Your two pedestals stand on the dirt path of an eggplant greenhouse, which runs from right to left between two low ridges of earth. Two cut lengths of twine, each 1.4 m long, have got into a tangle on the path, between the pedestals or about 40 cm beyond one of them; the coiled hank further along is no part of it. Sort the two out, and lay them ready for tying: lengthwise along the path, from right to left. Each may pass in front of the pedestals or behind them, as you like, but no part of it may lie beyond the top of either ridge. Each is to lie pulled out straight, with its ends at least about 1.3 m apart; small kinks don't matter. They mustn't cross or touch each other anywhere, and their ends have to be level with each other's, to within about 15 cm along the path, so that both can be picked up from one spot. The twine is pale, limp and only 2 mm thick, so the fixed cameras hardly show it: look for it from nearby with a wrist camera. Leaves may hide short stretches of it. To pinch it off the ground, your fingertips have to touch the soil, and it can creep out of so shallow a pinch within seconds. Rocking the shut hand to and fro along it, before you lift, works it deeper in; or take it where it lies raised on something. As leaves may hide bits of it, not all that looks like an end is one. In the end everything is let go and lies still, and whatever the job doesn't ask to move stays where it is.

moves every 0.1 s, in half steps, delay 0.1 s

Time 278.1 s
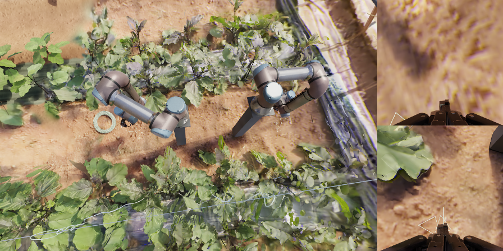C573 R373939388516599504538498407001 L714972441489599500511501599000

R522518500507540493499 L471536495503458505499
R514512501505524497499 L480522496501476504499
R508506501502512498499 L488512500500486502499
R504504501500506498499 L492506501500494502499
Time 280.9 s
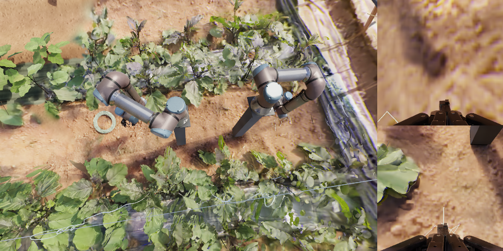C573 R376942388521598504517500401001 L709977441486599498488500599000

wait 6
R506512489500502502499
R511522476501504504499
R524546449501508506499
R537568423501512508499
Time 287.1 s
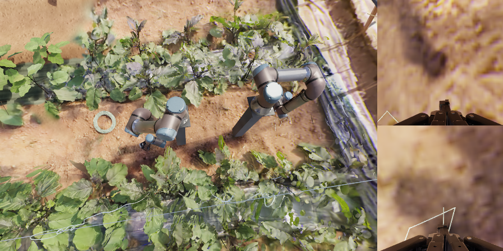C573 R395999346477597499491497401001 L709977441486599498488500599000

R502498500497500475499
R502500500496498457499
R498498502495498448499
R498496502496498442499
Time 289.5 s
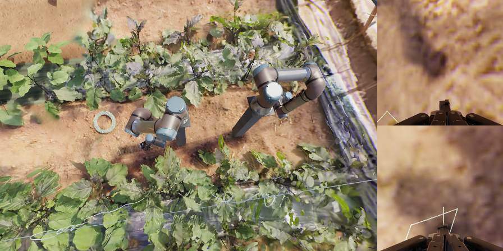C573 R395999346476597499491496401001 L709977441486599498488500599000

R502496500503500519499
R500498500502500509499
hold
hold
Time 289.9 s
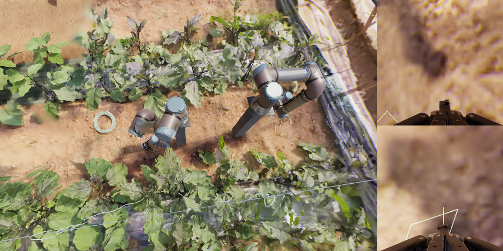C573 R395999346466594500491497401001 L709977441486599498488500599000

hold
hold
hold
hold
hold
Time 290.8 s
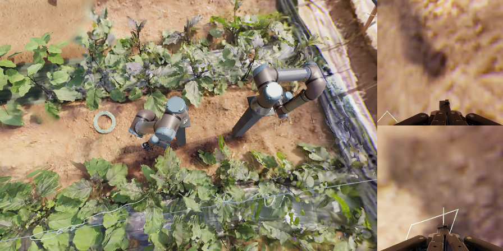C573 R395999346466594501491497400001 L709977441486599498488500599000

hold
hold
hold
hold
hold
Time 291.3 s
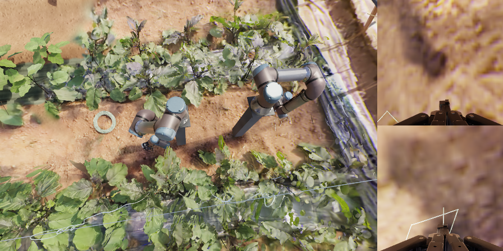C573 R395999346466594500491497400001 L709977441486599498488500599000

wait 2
R504490503498500491499 L494500501500500502526
R505482505497500481499 L490498500499498504526
R514460513495498458499 L477496502499498508526
R521440520495496440499 L467494502498498512526
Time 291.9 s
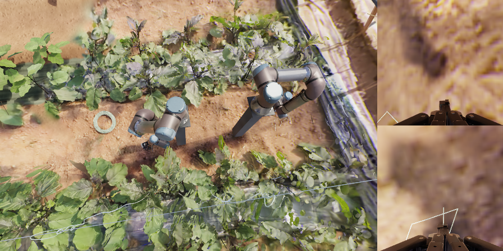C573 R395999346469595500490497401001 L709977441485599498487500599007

R537404541491482427499 L458490505497498514513
R552374558491472419499 L452488505495498517500
R567350578486460422499 L446488506495498517500
R577336590483454430499 L444486506494498519500
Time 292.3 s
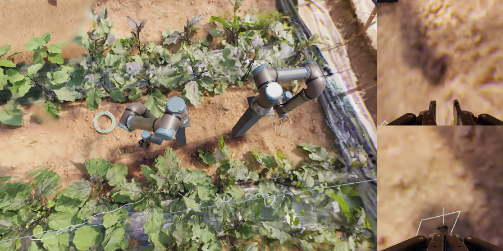C573 R398998350496600496495496400001 L704976441480598497487500599027

R590334594475454438499 L444486506494498519500
R602336598469458446499 L442486506496498522500
R616348597462468452499 L442486506496498522500
R629356593457476457499 L442486506496498522500
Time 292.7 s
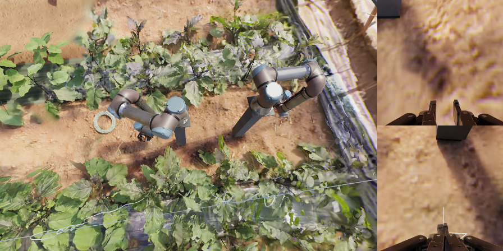C573 R408978362525596490512486402001 L697975441472596494486502599027

R644372590454488461499 L442486507496498522500
R657382584454498465499 L442486507496498520500
R669400578455504469499 L442486506494498519500
R678412572456508474499 L442486506494498519500
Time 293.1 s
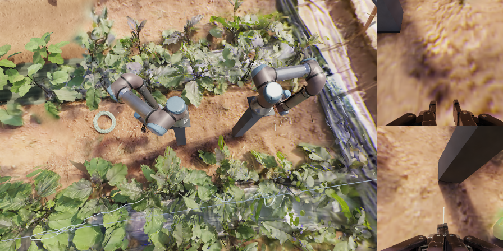C573 R425963373542587475514467407001 L690974442463593493485502599027

R688430563463510479499 L442488506494498519500
R695446556469510482499 L442488506496500520500
R701464545476510485499 L442488504496500520500
R705478538482508488499 L442488504496500520500
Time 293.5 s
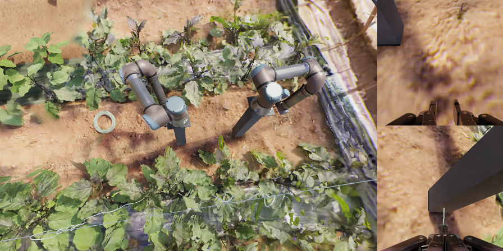C573 R446954382549578461507452413001 L683972442456589490484503599027

R708488528485508493499 L442488504496500520500
R709494526489506496499 L443490502496500520500
R709496524490506500499 L441490501497500518500
R709498523490506500499 L441492501497500518500
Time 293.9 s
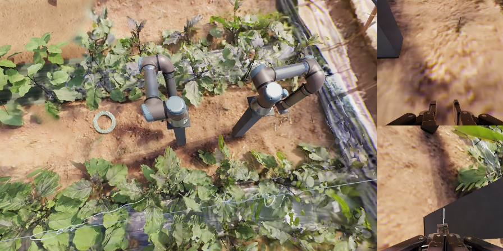C573 R471952388550574454502446416001 L675971443449585489484503599027

R709498523493504503499 L441492501497500518500
R709498524497504504499 L437494499495498517500
R708500530505500505499 L435494498495500517500
R707500534509498504499 L437496499495500517500
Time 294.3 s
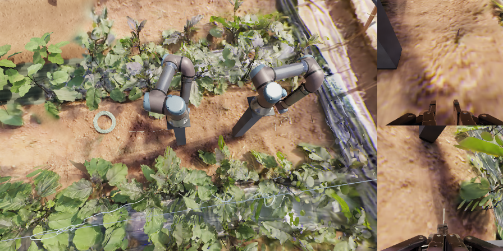C573 R496952392548574452502445417001 L669970443443581488483503599027

R706500540518496503499 L438496497497500518500
R705500544524494502500 L438496497497500516500
R705502548530492502499 L438498497497500516500
R704504552535492500499 L438498497497500516500
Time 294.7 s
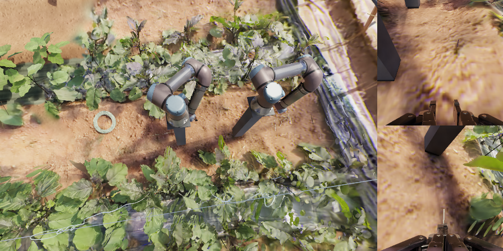C573 R521952398547578458504451413001 L661969443437577486483504598027

R703512558535490500499 L438498495497500516500
R700520561535490500499 L438498495497500516500
R697532567532492502499 L438498495497500516500
R696542573532492502499 L438498495495502515500
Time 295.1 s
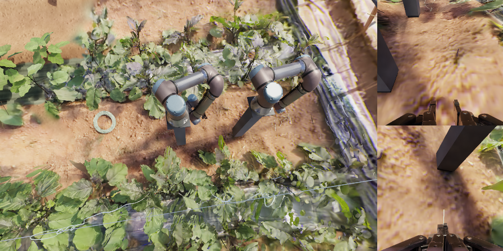C573 R545954405547584471507464407001 L654969442433573485483504598027

R693552577528492503499 L438500495495502515500
R689562580526494505499 L438500495495502515500
R684570581524494504499 L438500495497502514500
R682576583521494506499 L438500495497500514500
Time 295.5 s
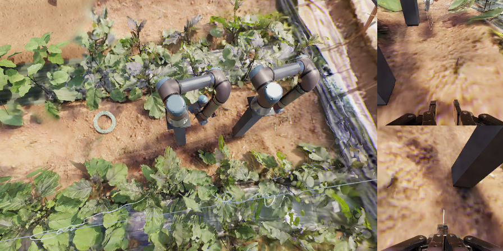C573 R568960415546587483511476404001 L647969442428568485483504598027

R678578584519494506499 L438500495497500514500
R676582583519494506499 L438500495497500516500
R666582580519494508499 L440500493495500513500
R661580577517496507499 L442498493495502513500
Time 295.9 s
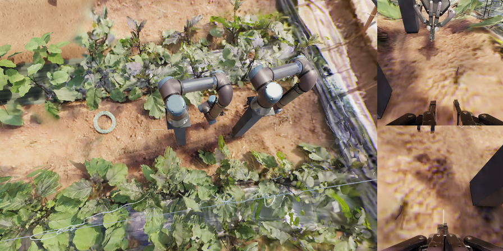C573 R590970425545589492514485402001 L640969441424564484483504598027

R640570567515496507499 L448498494496502511500
R624562557513496505499 L454500496498502512500
R594548544511498504499 L464500497498500510500
R569538533508498503499 L472500497499500508500
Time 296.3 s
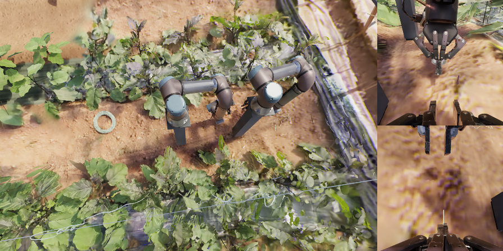C573 R608978434543590499516492402001 L634969440421559484484505599027

R543524520 L482500499
R524516511 L488500498
R511510504 L492500499
R504508501 L494500499
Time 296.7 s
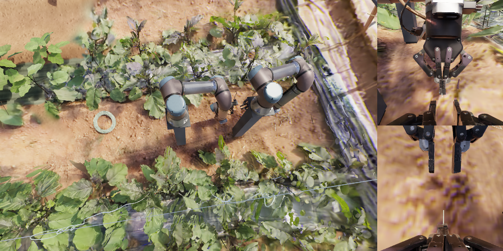C573 R615981437542591502516495401001 L631969440420557483483505598027

R500506500
R498504500
R496504499
R496502499
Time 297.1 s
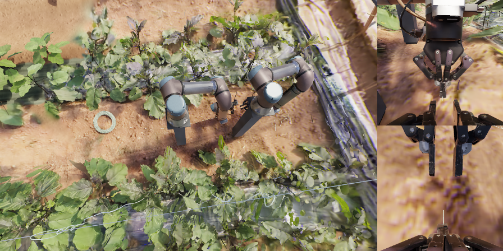C573 R615982437542591502516495401001 L631969440420557483483505598027

hold
hold
hold
hold
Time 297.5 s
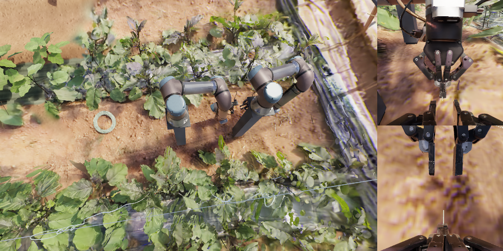C573 R615982437542591502516495402001 L631969440419557483483505598027

hold
hold
hold
hold
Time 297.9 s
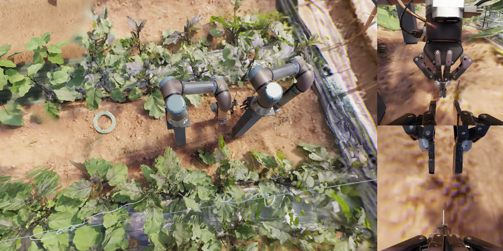C573 R614982437541591502516495402001 L631969440419557483483505598027

hold
L489516496
L475532491
L458544486
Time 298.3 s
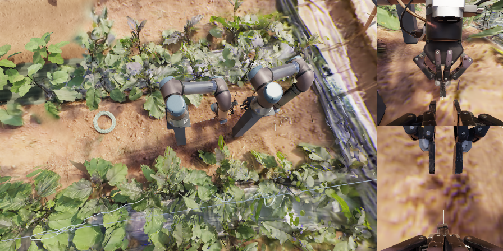C573 R614982437542591502516495402001 L630969440420557483483505598027

L444550485
L444548485
L445542488
L455532490
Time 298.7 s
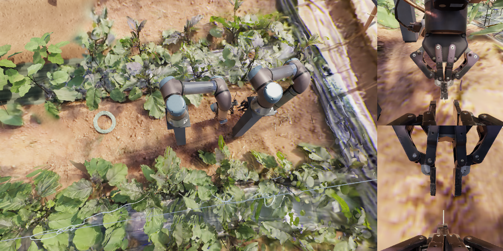C573 R614982437542591502516495402001 L625975438420557483483505598027

L465524493
L476516496
L486510497
L492506499
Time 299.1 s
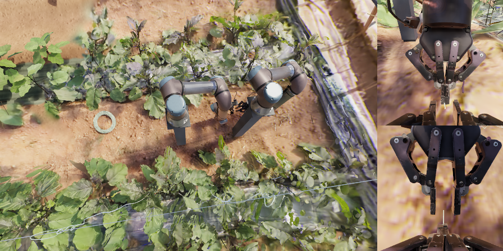C573 R615982437542591502516495402001 L620978437420557483483505598027

L496504499
hold
hold
hold
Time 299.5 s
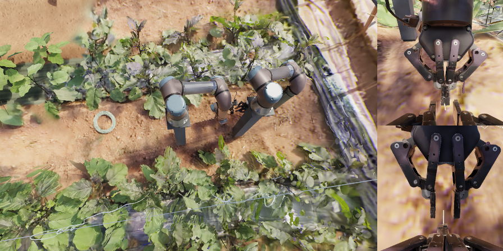C573 R615982437542591502516495402001 L620979437420557483483505598027

hold
L500498500500500500473
L500498500500500500473
L500498500500500500473
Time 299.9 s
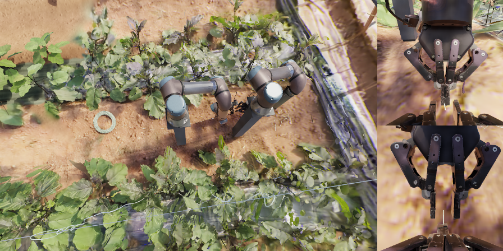C573 R615982437542591502516495402001 L620979437420557483483505598027

hold
L502498500500500498486
hold
hold
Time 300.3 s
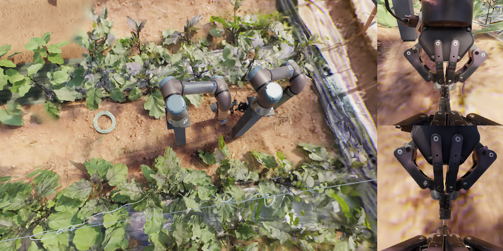C573 R615982437542591502516495401001 L619979437420557483483505598002

hold
hold
hold
hold
